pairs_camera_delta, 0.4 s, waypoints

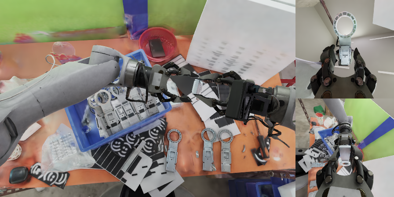R 121 -25 498, -90 -23 38, 22 -97 -5, 33. L 117 -28 557, 97 24 -8, 24 -97 -3, 53. Camera 851, 0 -30 -95

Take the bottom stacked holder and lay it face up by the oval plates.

R: position x=+0 y=+0 z=+0 grip=-13 | L: position x=+7 y=+2 z=-1 rotation rx=-0.5 ry=+0.2 rz=-0.2 grip=+1
